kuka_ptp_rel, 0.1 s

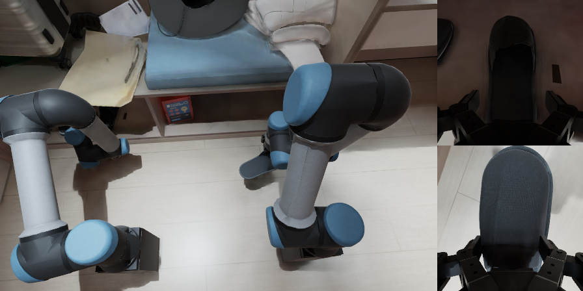R joints -184 -64 145 -170 -94 62, 357 -254 157, 0 -7 -100, -91 -41 3, 69. L joints -169 -22 104 -217 -98 8, 656 581 66, 71 0 -71, 0 -100 0, 85. Camera -108 -2 1175, 46 -2 -89, -6 -100 -1

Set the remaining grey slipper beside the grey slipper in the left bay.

R: PTP_REL {A1 2.33, A2 -0.34, A3 -0.08, A4 0.35, A5 -0.28, A6 2.59}
R: GRIP(30.0)
L: GRIP(85.0)
